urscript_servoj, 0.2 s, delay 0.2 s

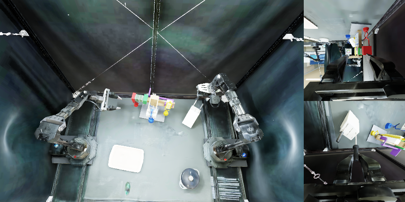R joints -77 -2 4 -162 -87 5, 331 -317 233, -4 30 -95, -14 94 30, 14. L joints 77 -6 37 -69 64 -67, 272 209 196, -1 -88 -48, 100 -1 -1, 61. Camera -205 21 1227, 44 -2 -90, 1 -100 3
servoj([-1.3443, -0.0421, 0.0700, -2.8208, -1.5134, 0.0792]) # right
rq_move(197) # right
servoj([1.3465, -0.1017, 0.6453, -1.2069, 1.1249, -1.1780]) # left
rq_move(4) # left

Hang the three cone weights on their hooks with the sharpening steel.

servoj([-1.3360, -0.0616, 0.1158, -2.8185, -1.4873, 0.0774]) # right
rq_move(255) # right
rq_move(0) # left
